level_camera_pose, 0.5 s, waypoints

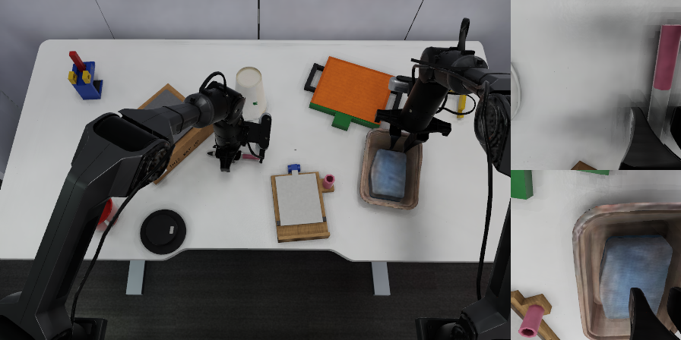R 303 769 383, -4 98 -18, 97 -1 -24, 23. L -65 843 396, 0 100 0, -10 0 -100, 23. Camera 857, -1 92 39, 100 1 0
R576692346496598482597499476023 L484711349500600500490500400023

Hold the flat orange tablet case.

R581696366502600500595498467021 L484704348500600499489499401024
